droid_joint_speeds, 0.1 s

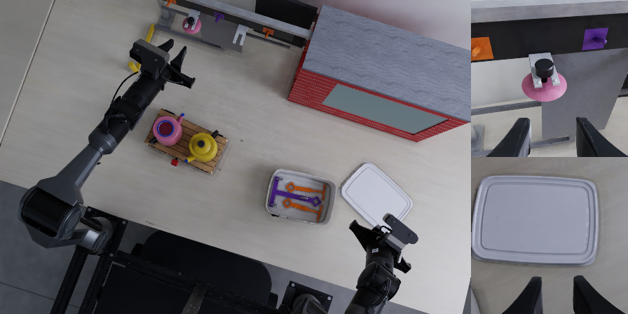R joints -19 65 -36 1 36 0, 250 -388 156, 48 -17 -86, -34 -94 -1, 21. L joints -8 95 -61 10 -7 -11, 492 229 250, 92 -14 -37, -15 -99 1, 32. Camera 180 -35 1232, 12 4 -99, 34 -94 0

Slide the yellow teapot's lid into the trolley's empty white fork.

[0.00, 0.00, 0.00, 0.00, 0.00, 0.00, 0.78, -0.21, -0.61, 1.06, 0.05, -0.43, -0.02, 0.68]
